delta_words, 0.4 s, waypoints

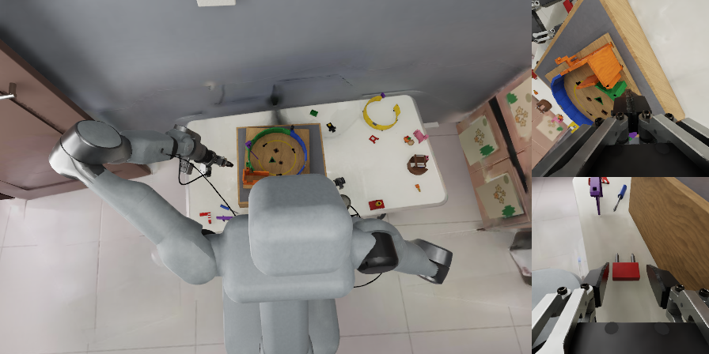R 18 1302 239, -82 54 19, 21 -4 98, 48. L -146 1138 418, 52 85 8, -78 44 44, 0. Camera 1316, 0 95 31, 100 0 0

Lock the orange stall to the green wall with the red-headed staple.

R down 6 near 2 tipaway 0 open 2 L right 0 tipaway 0
